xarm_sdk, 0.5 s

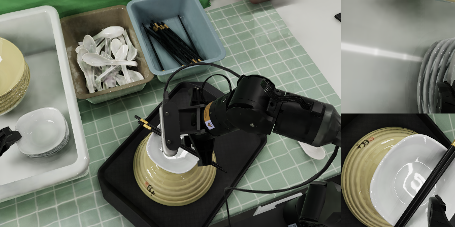R 216 -73 202, 28 31 -91, 95 -19 23, 27. L 389 313 76, 54 -45 -71, 5 -83 56, 7. Camera 7 21 749, 43 -14 -89, -31 -95 0
right.set_servo_cartesian([216.4, -73.4, 202.3, 165.6, -20.2, 83.8])
right.set_gripper_position(229)
left.set_servo_cartesian([389.3, 313.4, 75.6, 141.9, -25.4, 21.8])
left.set_gripper_position(62)

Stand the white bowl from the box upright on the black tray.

right.set_servo_cartesian([212.4, -75.3, 206.3, 162.4, -19.2, 89.3])
right.set_gripper_position(235)
left.set_servo_cartesian([388.1, 313.2, 95.8, 141.9, -25.4, 21.8])
left.set_gripper_position(0)
